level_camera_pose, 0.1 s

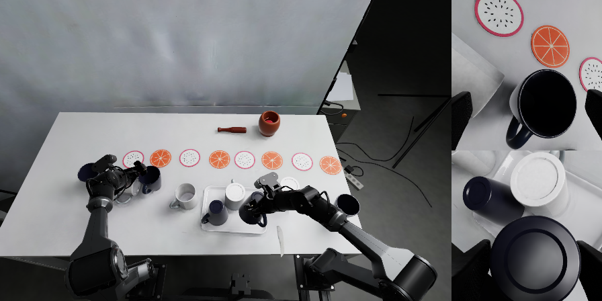R 107 779 295, -50 83 27, 80 32 51, 72. L -347 794 412, 1 77 64, 82 -37 44, 99. Camera 952, 0 84 55, 100 0 0
R527695324450583527580532551072 L413698353501577564582463544099

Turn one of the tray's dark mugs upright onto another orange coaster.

R523688328442578525581550532032 L433698351512566574569441542100
